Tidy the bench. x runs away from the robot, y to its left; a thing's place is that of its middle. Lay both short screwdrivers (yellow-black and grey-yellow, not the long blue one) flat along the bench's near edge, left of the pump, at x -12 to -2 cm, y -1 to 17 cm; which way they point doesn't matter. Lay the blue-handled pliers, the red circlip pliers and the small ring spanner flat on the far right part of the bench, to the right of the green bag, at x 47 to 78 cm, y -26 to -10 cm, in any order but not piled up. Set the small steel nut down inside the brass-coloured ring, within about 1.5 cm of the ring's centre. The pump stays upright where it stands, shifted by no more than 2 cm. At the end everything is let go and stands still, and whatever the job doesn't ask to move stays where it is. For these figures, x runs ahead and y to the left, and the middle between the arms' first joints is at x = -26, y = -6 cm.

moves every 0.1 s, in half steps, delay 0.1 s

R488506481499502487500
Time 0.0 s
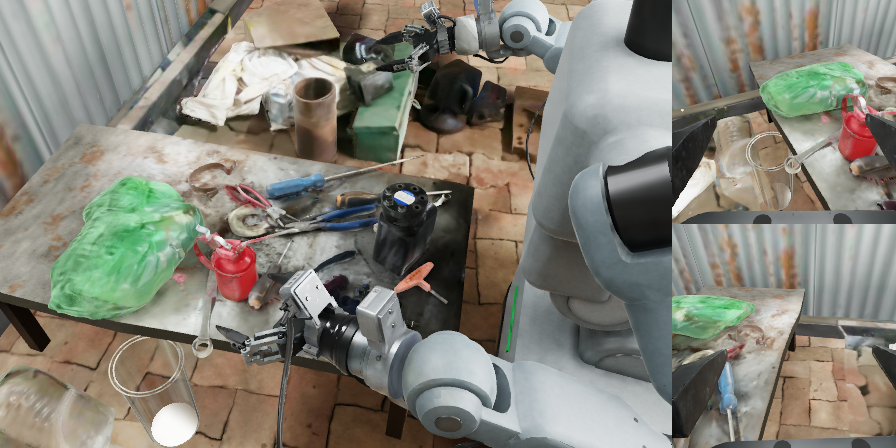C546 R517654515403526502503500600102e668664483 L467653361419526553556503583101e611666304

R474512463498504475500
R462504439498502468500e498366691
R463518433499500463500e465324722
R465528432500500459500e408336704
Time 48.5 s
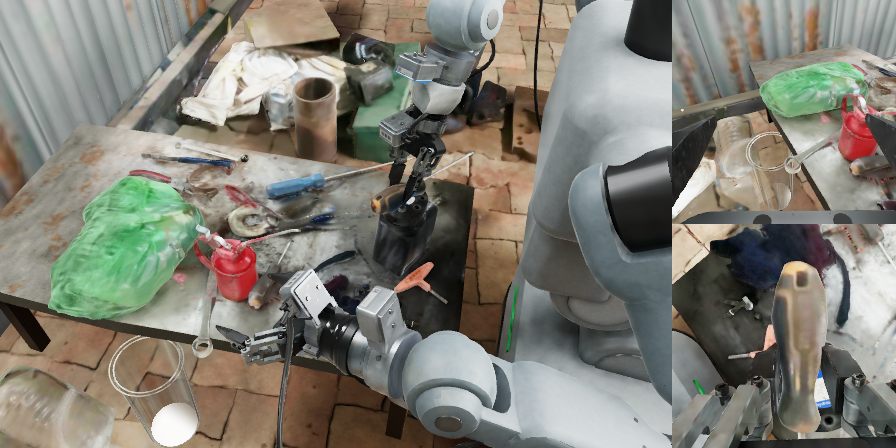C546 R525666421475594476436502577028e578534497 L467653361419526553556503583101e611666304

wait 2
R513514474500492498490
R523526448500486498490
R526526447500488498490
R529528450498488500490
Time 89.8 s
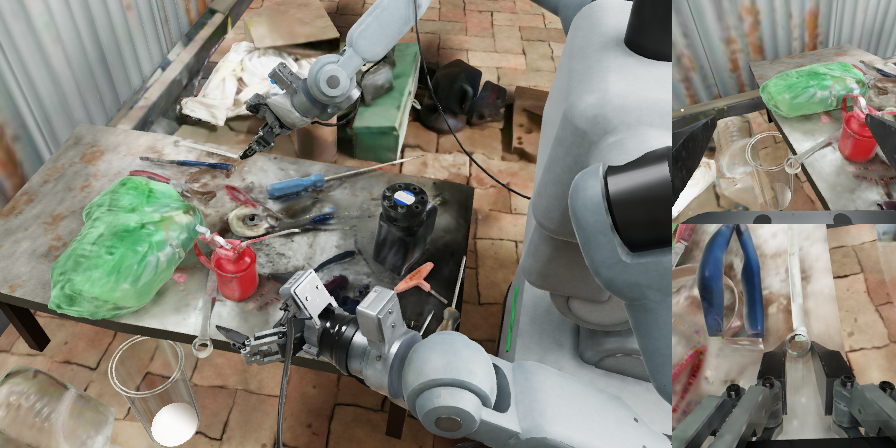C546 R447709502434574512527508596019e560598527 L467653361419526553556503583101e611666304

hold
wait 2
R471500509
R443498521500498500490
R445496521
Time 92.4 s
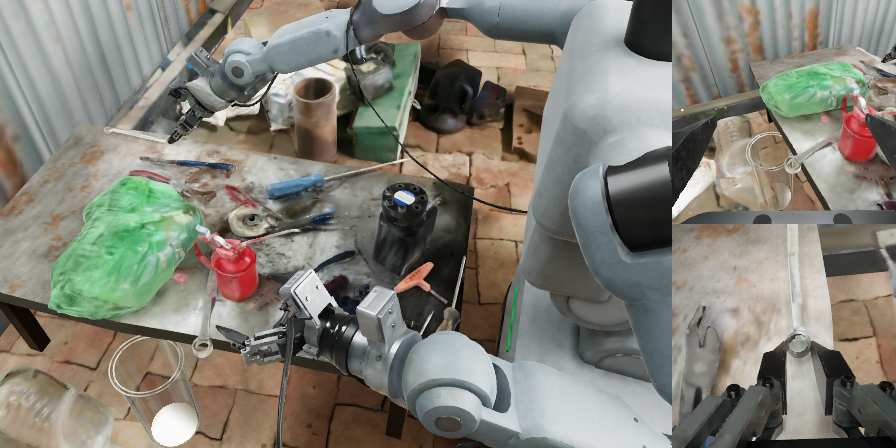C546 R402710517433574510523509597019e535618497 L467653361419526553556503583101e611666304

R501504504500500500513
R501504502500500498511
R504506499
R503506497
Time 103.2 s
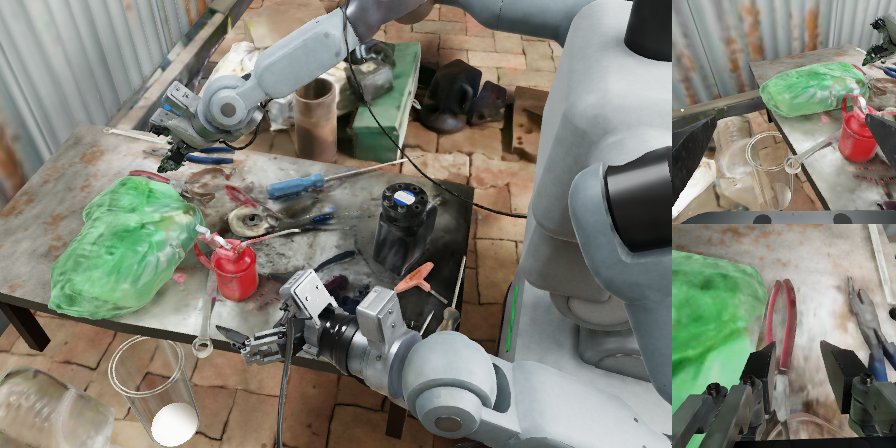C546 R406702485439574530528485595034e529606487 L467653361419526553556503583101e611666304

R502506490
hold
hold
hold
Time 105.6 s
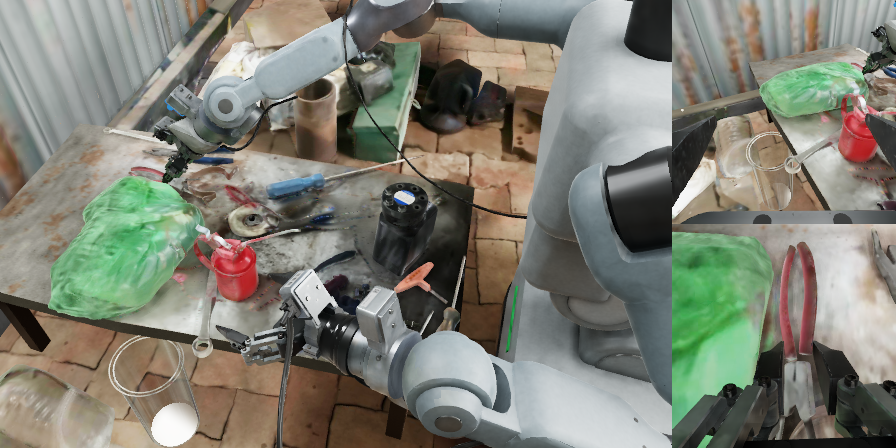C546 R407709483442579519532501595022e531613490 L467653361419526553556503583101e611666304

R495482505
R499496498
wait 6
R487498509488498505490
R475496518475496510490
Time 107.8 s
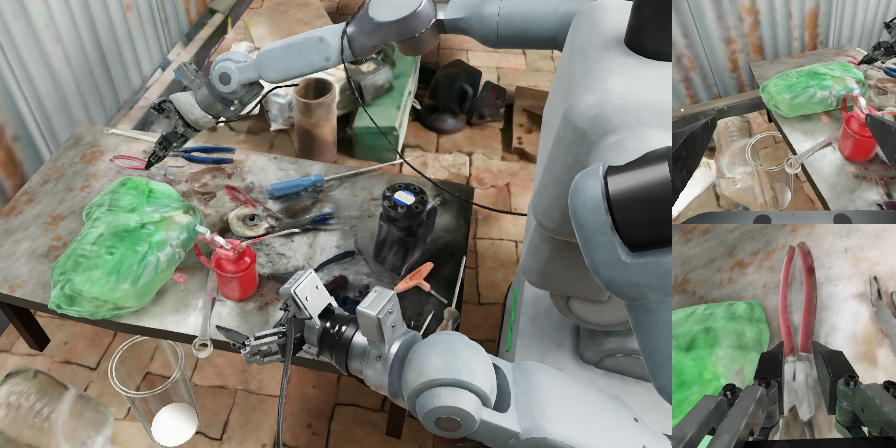C546 R396708491430571490525537589022e533623491 L467653361419526553556503583101e611666304

R502510500500500498514
R502506500500500498512
R501502502500500500510
R502504500
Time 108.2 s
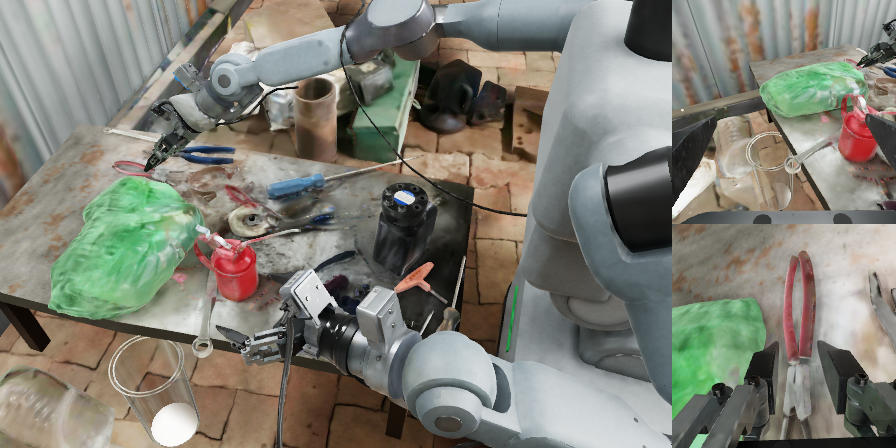C546 R396709491430571491526537589030e533624489 L467653361419526553556503583101e611666304

R502506500
R502504500
R504506499
R502504499
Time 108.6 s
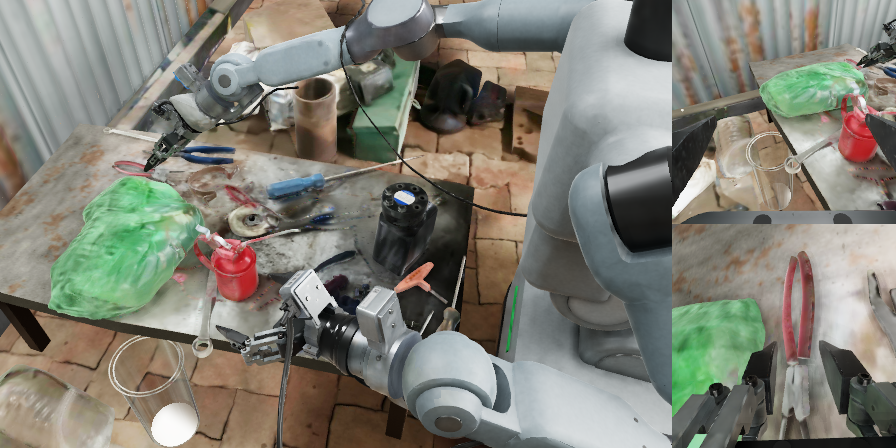C546 R396710491430571490525537589032e533624489 L467653361419526553556503583101e611666304

hold
hold
hold
hold
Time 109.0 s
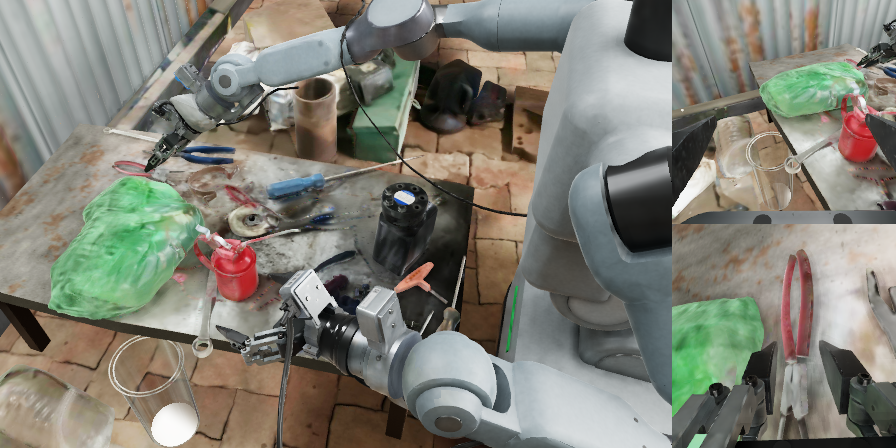C546 R396710491430571490526537589032e533623491 L467653361419526553556503583101e611666304

R507462498
R513424499
R528392495498498501521
R549396483498496501521
R559412478498496501529
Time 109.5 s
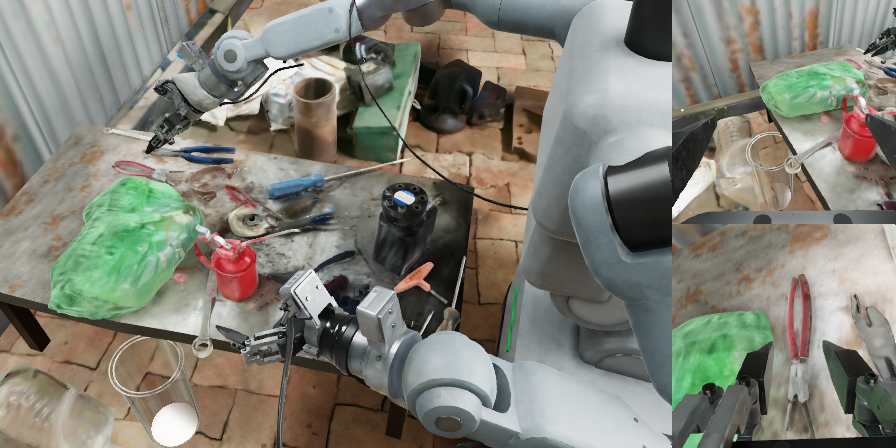C546 R401696494430571492527536589043e538612503 L467653361419526553556503583101e611666304

R556418475498496501518
R531452477498496500510
R510478486e507478506
R502498492
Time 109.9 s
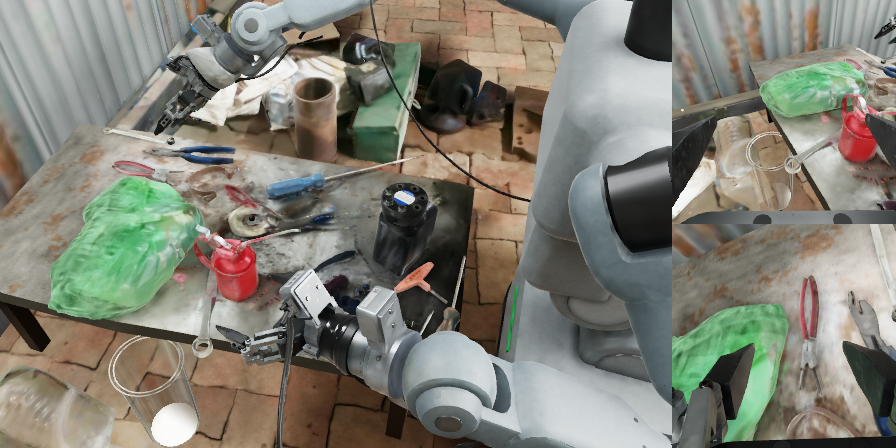C546 R409684492431571490525537590066e546601515 L467653361419526553556503583101e611666304

R499496498
R499494498
R499494498
R499494498
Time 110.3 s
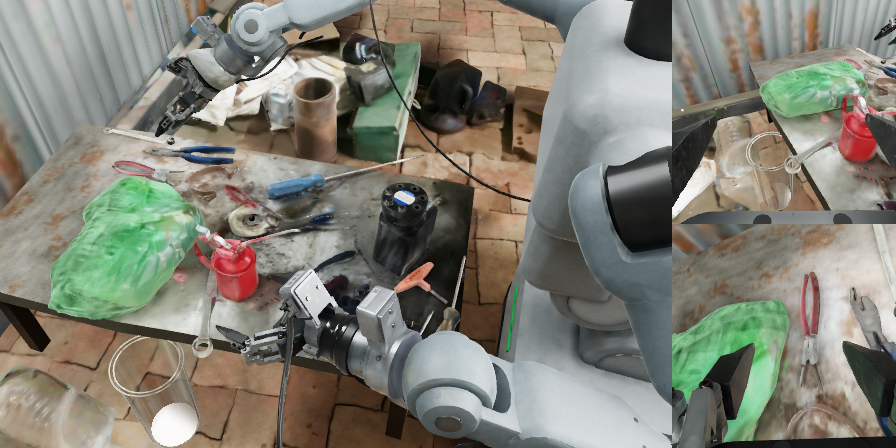C546 R409685491431572490525536590066e546601514 L467653361419526553556503583101e611666304

hold
hold
hold
hold
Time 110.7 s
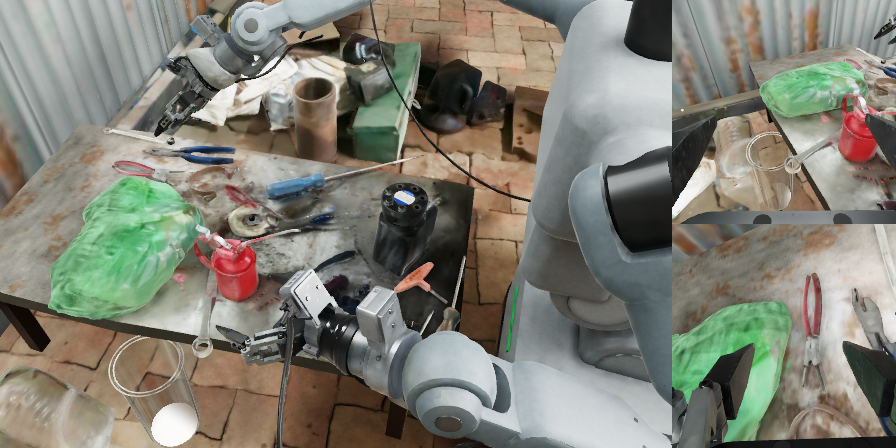C546 R409684491431571490525537590066e546600514 L467653361419526553556503583101e611666304

hold
hold
hold
hold
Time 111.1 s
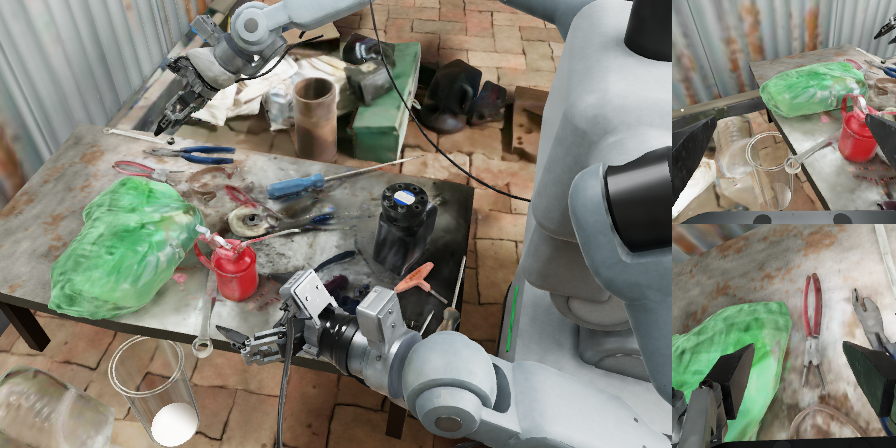C546 R409684491431571490525537590066e546600514 L467653361419526553556503583101e611666304

hold
hold
hold
hold
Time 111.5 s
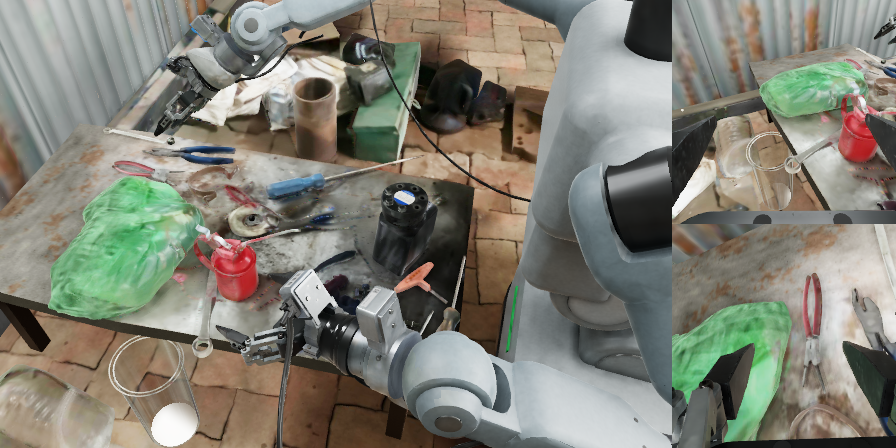C546 R409684491431571490525537590066e546600514 L467653361419526553556503583101e611666304

hold
hold
hold
hold
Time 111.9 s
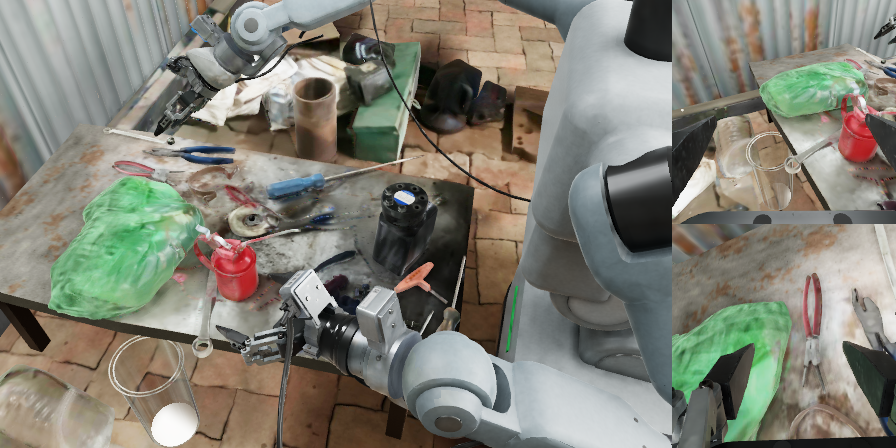C546 R409684491431571490525537590066e546600514 L467653361419526553556503583101e611666304

done
